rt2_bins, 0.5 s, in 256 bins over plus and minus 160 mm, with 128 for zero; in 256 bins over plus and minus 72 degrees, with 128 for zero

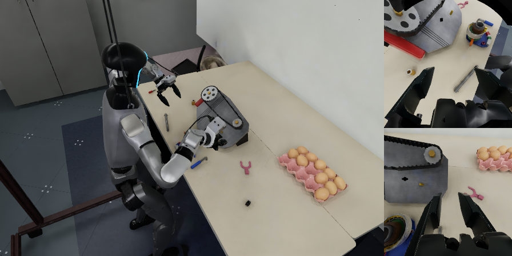R 332 -154 112, 83 19 -53, 21 -98 -3, 30. L 239 179 108, 37 -64 -67, -86 -51 1, 81. Camera -68 -805 863, 28 68 -67, 93 -38 0

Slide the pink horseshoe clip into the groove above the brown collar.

0 161 68 84 127 133 80 164 128 128 128 128 128 128 1
